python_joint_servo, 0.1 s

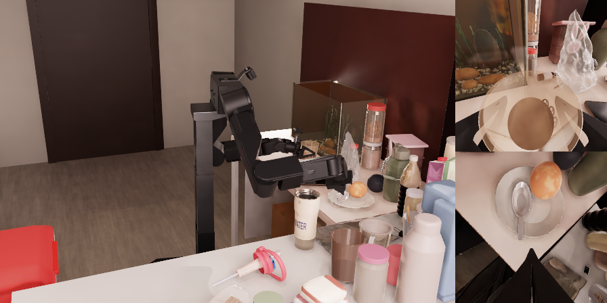R joints -15 55 9 -88 -41 58 55, 519 -382 93, 39 29 -87, 86 -46 23, 0. L joints -4 -3 -16 106 2 8 -22, 552 112 89, 97 -16 -19, -15 -99 2, 82. Torso joints 50. Base. Camera -205 -2019 896, 15 93 -34, 99 -16 0
right.servo_j([-0.261, 0.963, 0.157, -1.541, -0.721, 1.009, 0.952])
right.gripper.move(0.000)
left.servo_j([-0.069, -0.056, -0.279, 1.852, 0.027, 0.135, -0.391])
left.gripper.move(0.082)
torso.move(0.050)
base.move(0.000, 0.000, 0.000)

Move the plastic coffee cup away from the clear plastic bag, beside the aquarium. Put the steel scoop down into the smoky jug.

right.servo_j([-0.261, 0.965, 0.158, -1.536, -0.750, 1.009, 0.952])
right.gripper.move(0.015)
left.servo_j([-0.072, -0.056, -0.274, 1.863, 0.027, 0.147, -0.385])
left.gripper.move(0.077)
